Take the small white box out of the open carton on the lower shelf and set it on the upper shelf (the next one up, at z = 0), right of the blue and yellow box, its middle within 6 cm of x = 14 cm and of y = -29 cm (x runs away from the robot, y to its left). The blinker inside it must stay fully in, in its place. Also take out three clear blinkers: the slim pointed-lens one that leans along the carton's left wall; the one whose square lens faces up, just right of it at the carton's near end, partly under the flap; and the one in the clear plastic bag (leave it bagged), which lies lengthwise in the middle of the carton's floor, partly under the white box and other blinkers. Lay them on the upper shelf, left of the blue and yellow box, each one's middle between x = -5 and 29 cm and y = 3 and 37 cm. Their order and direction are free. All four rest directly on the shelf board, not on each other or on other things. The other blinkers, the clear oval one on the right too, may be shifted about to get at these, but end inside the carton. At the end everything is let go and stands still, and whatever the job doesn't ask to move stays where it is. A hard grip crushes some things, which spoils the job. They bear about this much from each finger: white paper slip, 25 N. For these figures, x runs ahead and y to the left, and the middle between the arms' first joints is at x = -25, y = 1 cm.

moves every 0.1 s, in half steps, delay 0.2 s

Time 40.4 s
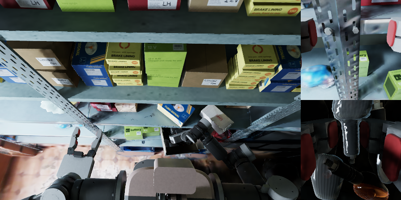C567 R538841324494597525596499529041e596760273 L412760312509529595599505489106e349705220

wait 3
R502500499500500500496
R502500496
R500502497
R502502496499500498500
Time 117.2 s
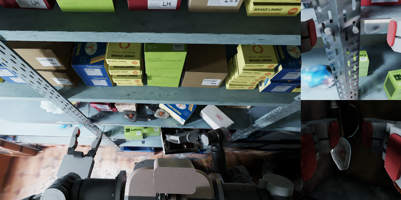C567 R527827321468591526594526524048e588767253 L412760312509529595599505489106e349705220

hold
R500500500500500500506
R500500500500500500506
hold
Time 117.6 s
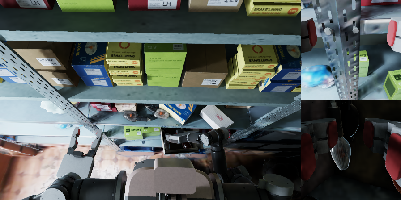C567 R527827321468591526594526524048e588767253 L412760312509529595599505489106e349705220

hold
R500500500500500500506
hold
hold
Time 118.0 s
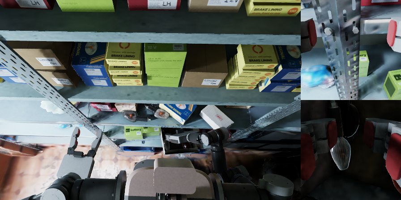C567 R527827321468591526594526524048e588767253 L412760312509529595599505489106e349705220

hold
R500500500500500500508
hold
hold
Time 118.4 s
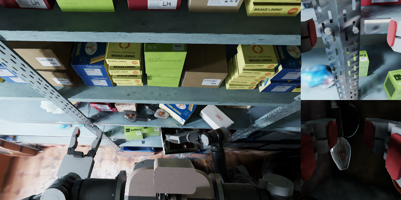C567 R527827321468591526594526524048e588767253 L412760312509529595599505489106e349705220

hold
R500500500500500500507
hold
hold
